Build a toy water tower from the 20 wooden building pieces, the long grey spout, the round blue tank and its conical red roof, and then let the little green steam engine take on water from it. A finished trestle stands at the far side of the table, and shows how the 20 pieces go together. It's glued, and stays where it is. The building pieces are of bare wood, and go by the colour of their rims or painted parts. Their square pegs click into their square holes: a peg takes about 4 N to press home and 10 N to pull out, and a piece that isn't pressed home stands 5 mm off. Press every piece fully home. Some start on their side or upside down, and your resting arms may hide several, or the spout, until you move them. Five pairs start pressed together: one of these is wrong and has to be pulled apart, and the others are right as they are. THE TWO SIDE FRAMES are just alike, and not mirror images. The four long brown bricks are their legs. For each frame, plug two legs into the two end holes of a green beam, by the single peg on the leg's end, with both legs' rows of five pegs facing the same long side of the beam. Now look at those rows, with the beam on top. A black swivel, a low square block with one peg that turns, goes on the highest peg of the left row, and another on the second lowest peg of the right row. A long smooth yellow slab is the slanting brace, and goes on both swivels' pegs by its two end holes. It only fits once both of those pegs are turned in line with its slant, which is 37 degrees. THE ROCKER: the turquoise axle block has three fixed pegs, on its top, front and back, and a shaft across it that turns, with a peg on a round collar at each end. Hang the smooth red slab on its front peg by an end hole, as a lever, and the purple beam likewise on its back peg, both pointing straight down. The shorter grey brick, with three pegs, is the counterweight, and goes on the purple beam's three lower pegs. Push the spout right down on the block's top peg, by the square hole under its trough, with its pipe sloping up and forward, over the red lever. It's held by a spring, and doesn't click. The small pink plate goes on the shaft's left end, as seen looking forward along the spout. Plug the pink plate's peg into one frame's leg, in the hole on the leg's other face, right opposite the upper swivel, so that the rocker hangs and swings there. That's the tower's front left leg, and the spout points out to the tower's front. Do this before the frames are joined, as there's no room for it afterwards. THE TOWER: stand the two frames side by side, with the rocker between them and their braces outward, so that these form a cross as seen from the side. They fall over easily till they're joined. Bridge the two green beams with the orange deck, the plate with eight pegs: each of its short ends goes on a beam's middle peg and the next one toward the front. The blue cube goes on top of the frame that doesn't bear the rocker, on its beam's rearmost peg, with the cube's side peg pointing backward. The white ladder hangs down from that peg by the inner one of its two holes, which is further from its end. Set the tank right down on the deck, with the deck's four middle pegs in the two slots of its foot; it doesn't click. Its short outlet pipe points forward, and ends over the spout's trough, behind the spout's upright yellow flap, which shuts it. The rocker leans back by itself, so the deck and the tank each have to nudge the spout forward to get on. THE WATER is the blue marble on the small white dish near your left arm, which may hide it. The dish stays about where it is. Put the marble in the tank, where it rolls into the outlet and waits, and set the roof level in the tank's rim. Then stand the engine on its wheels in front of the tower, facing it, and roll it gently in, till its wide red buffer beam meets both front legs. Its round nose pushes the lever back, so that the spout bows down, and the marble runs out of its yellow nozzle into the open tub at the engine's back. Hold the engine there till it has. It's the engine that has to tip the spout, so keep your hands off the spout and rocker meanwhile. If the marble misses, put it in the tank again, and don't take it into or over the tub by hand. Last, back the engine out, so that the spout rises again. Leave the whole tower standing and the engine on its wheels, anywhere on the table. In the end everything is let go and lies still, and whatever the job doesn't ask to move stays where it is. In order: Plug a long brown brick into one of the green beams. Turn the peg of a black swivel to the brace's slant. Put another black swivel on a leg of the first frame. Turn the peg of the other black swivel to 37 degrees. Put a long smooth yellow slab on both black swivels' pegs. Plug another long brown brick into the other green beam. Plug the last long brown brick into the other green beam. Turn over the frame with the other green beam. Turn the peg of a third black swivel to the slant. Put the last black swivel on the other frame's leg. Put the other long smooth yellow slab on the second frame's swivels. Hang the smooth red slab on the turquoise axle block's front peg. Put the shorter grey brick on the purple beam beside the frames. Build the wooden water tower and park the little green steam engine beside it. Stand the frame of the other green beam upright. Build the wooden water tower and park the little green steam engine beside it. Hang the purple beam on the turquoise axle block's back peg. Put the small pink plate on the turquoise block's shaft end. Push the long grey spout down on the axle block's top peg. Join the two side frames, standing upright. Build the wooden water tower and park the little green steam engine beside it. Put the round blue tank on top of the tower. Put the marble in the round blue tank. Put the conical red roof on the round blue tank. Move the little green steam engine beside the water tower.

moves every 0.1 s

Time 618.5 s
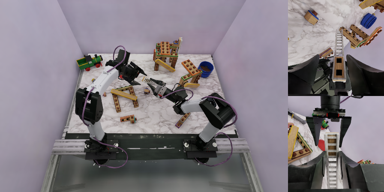C561 R512684380414483548546435561031 L502688388555576534554437555066

R509530505476510494490 L426464475529512516500
R515532504466516492490 L416479468532514521500
R528518493461523493490 L420503463527513525500
R535499480461527495490 L426516465523511527500
R547490467463529496490 L443520472517509524500
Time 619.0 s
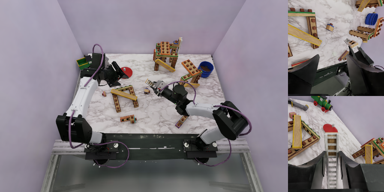C561 R519688377424508565556457571031 L473678377545571554572435525066

R558494461464531495490 L454519477513506520500
R568502457467532493490 L469514486509504515500
R574506453470532491490 L478512491506502511500
R578510455474530491490 L487509497503501507500
R581511458476530490490 L490509499501499505500
